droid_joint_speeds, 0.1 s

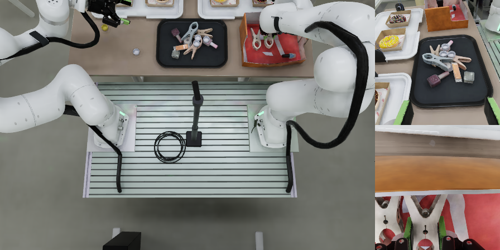R joints 6 -23 0 -161 0 140 5, 357 -367 43, -1 0 -100, 3 -100 0, 32. L joints -54 -58 59 -157 -21 127 96, 352 251 216, -2 -90 -44, -100 2 0, 88. Camera -315 8 1108, 22 1 -98, 1 -100 -1

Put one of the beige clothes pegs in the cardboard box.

[0.01, 0.07, 0.01, -0.03, 0.00, 0.10, 0.01, 1.00, 0.00, 0.00, 0.00, 0.00, 0.00, 0.00, 0.00, 0.00]
